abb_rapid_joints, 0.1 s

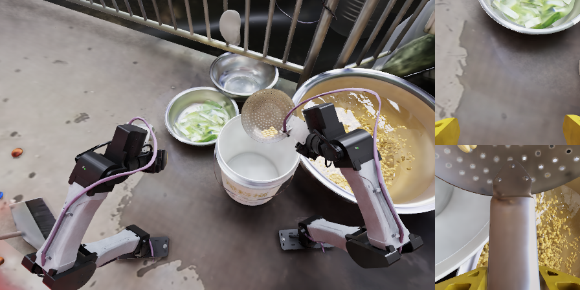R joints 22 67 95 -83 19 -39, 239 -273 273, 63 -9 -77, 61 -56 56, 30. L joints -32 63 89 -79 -14 -17, 219 218 259, 62 -11 -78, -18 -98 0, 71. Camera -146 8 896, 52 0 -85, -5 -100 -3
T_ROB_R: MoveAbsJ [21.5,66.8,95.1,-82.9,18.6,-38.7], vmax, fine, tool0;
T_ROB_R: g_MoveTo 30.1;
T_ROB_L: MoveAbsJ [-32.4,63.3,89.4,-79.5,-13.7,-17.2], vmax, fine, tool0;
T_ROB_L: g_MoveTo 70.5;

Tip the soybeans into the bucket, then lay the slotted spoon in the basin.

T_ROB_R: MoveAbsJ [25.8,60.0,82.7,-64.1,32.7,-47.0], vmax, fine, tool0;
T_ROB_R: g_MoveTo 0.0;
T_ROB_L: g_MoveTo 71.2;
